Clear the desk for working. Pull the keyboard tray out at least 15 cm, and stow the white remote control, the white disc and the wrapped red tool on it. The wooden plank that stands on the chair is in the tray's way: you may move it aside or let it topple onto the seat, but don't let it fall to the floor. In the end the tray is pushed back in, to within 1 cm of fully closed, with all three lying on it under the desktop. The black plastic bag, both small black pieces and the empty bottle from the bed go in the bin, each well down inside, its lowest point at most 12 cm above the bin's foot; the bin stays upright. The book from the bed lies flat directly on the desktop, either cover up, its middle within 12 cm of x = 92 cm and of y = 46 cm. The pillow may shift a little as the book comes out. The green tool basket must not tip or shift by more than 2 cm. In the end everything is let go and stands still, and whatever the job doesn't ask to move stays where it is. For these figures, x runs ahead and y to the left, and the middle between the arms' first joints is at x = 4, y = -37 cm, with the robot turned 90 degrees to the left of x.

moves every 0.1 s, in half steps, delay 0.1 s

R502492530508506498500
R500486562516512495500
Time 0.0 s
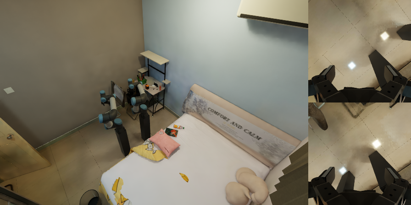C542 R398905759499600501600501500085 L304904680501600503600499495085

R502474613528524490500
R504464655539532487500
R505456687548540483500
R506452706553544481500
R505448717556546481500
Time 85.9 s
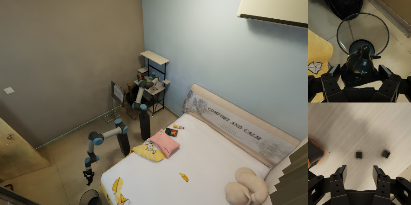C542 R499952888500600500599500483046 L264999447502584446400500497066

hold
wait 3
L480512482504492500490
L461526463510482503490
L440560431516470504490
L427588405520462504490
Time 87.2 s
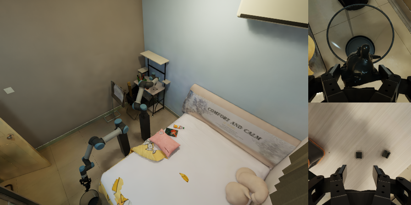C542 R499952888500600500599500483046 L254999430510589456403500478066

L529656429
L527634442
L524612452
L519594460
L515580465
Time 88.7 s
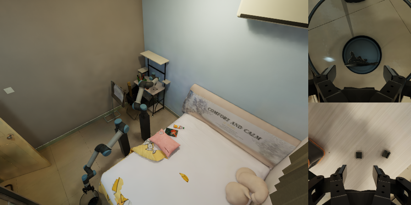C542 R499952888500600500599500483046 L259999416511590458403501475082

hold
hold
hold
hold
hold
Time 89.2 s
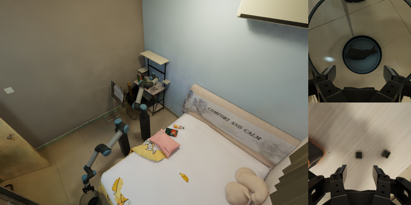C542 R499952888500600500599500483046 L259999416512590458403501475082

hold
hold
hold
L499496497
L499496497
L499496497
L499496497
L499496497
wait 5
R499530502
R497562505
R496590507500502500500
R496610507
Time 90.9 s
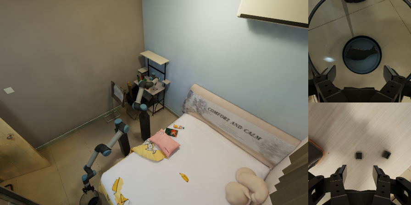C542 R499954888500600500598500483046 L259999416511590458403501475082

R496612507
R495608504
R496602503
R496596500
R496574500
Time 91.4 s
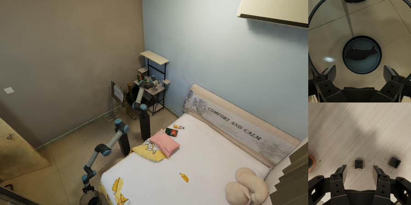C542 R499969889500600501598500482046 L259999416511590458403501475082

R496552498
R496534498
R496520498
R497514501498500499460
R497510501498500499460
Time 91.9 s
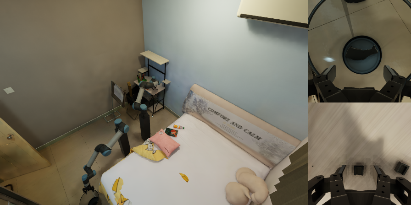C542 R499976889500600501598500482046 L259999416511590458403501475082

R497508501498500499460
R497504501
R500500500500500500464
R500498500500500500478
R501496498500500500483
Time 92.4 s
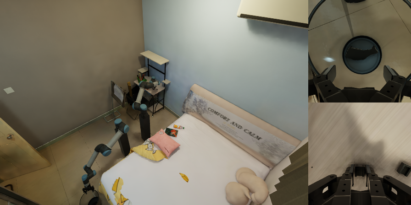C542 R498977889500600500598500482017 L259999416511590458403501475082

R501496498500500500483
R501496498500500500483
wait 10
R502472501500498500490 L492472514
R502444501 L484444525
R505426503500474500490 L472398544
R510416503500452500490 L460358560
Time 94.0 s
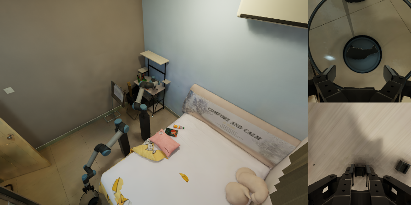C542 R498974888500600499598500483017 L259999417512590458403501475082

R514432503500426500490 L451336585502508501500
R518448505502408501490 L449324606504514502500
R520464504502396501490 L446330637509526500492
R520476504502390501490 L447342660512536500492
R520480504500388500490 L449358684516548500485
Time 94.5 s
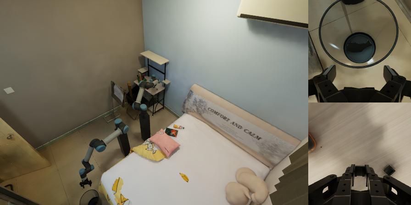C542 R500965889500600500598500520017 L252999430510591460402501480082

R520484504500386500490 L451372699519556499485
R520484504500386500490 L452384709522562498485
R522486505500384500490 L452390713522564498486
R522490505500384500490 L453392716522566498485
R522492505500384500490 L453394718523566499487
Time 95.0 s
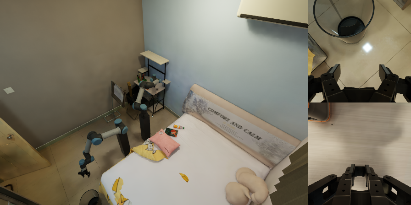C542 R503962889500600500570500572017 L245999459500595468400503508065

R520494504500384500490 L454396714523566499486
R520496504500386500490 L456400709522564498488
R520496504500386500490 L461414679519556499490
R520496504500386500490 L468426651517548498491
R520498504500384500490 L477448604512532500500
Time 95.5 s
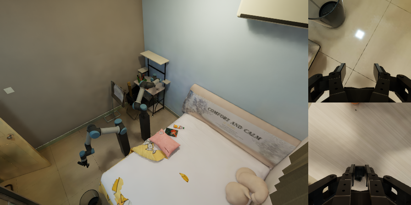C542 R506960890500600500516500599017 L239999490493598480409501540049

R521498503497384501490 L485466565507520499500
R521498503497384501490 L491480536503512499500
R520498504497384501490 L494488519
R520498504500388500490 L495492509
R520498504500390500490 L497494505
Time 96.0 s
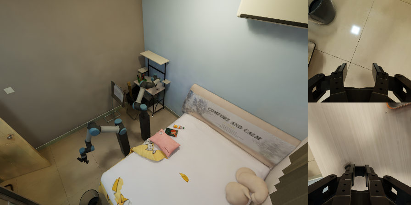C542 R509958890500600500457500590017 L237999500492599485414500550045

R519500503500404500490 L496496503
R514502503500418500490
R511504501499444502490
R506506501499466502490
R504506502499482502490
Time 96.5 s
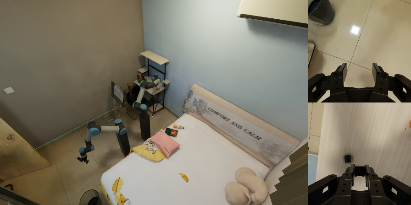C542 R511957890500600500421500561017 L236999501491599485414500551045

R502508501499492502490
R501508503
R501510503
R501508503
R502506501
